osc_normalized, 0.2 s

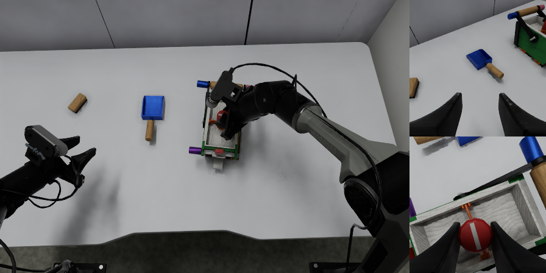R 380 -43 117, 23 45 -86, 88 -47 -1, 32. L 287 282 160, 68 -50 -53, -59 -81 0, 43. Camera 9 2 853, 40 0 -92, -1 -100 -1

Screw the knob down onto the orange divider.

[0.003, 0.000, 0.001, 0.015, 0.007, -0.240, 1.00, 0.000, 0.000, 0.000, 0.000, 0.000, 0.000, 0.14]
